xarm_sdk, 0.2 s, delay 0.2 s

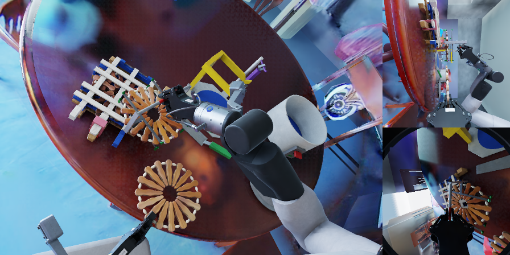R 466 -86 181, 67 27 -70, -61 -35 -71, 8. L 204 -39 94, 59 -81 -1, 0 -1 100, 6. Camera 136 197 697, 38 -51 -77, -22 -86 46
right.set_servo_cartesian([466.3, -85.6, 181.1, -134.2, -3.9, -64.2])
right.set_gripper_position(97)
left.set_servo_cartesian([203.5, -38.7, 93.6, 90.3, -0.5, 36.0])
left.set_gripper_position(71)

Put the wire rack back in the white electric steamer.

right.set_servo_cartesian([468.1, -86.7, 182.9, -133.9, -4.1, -64.4])
right.set_gripper_position(0)
left.set_servo_cartesian([256.3, -47.3, 140.2, 89.7, -1.3, 39.1])
left.set_gripper_position(0)
